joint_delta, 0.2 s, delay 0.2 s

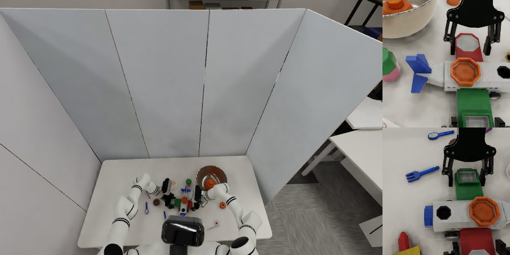R joints 34 107 -108 -65 -116 -68 117, 348 -78 41, 7 49 -87, 99 -13 1, 59. L joints -63 -112 98 10 102 69 -75, 368 55 28, -10 -51 -85, -99 15 2, 59. Camera -84 -34 1295, 66 -4 -75, -4 -100 1

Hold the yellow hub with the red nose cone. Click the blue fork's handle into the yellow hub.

R502499500504499499500501 L503500503508502500492501
